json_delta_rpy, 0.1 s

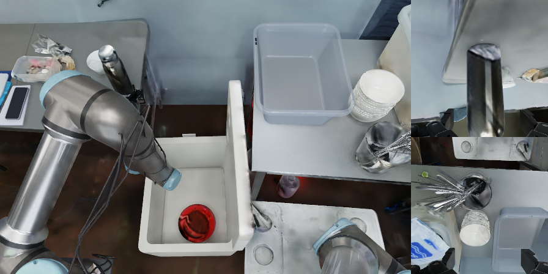R 371 -463 1218, 48 -2 -87, 2 100 -1, 88. L 689 391 808, 89 38 -24, -39 92 4, 87. Camera 6 -1 1728, 46 6 -89, 3 -100 -5

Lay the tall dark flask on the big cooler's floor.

{"left": {"position": {"x": 0.5, "y": 0.6, "z": 0.6}, "rotation": {"roll": 0.0, "pitch": -0.1, "yaw": 0.1}}}
